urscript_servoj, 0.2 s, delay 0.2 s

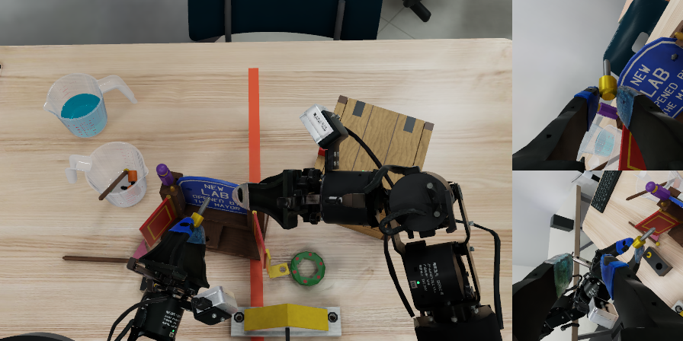R joints 6 18 -8 115 80 -6 -76, 241 15 290, 19 91 -37, 41 -41 -81, 22. L joints 29 -11 14 87 54 34 -22, 245 86 172, 95 -30 7, -8 -45 -89, 15. Camera 1 2 865, 43 0 -90, 0 -100 0
servoj([0.1089, 0.3207, -0.1370, 2.0102, 1.3979, -0.1060, -1.3265]) # right
rq_move(193) # right
servoj([0.5103, -0.1988, 0.2471, 1.5134, 0.9494, 0.5972, -0.3814]) # left
rq_move(214) # left

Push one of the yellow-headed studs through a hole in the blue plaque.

rq_move(190) # right
servoj([0.4821, -0.0188, 0.1877, 1.4065, 1.2694, 0.5991, -0.1005]) # left
rq_move(255) # left
